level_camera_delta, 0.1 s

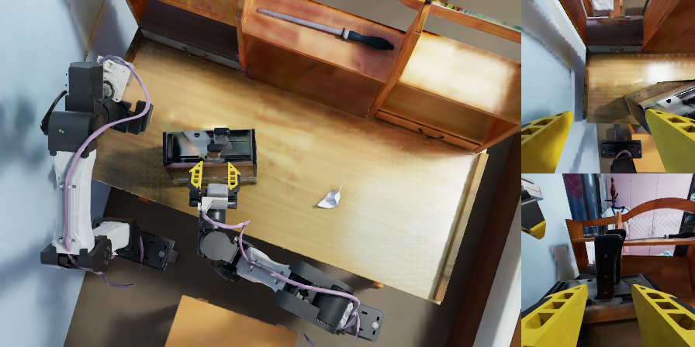R -95 1258 243, 4 -9 100, 100 7 -4, 55. L -286 1181 366, 14 87 47, 95 1 -31, 94. Camera 1507, 0 98 18, 100 0 0

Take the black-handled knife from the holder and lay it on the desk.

R494494514506496503499 L500500500500500500501
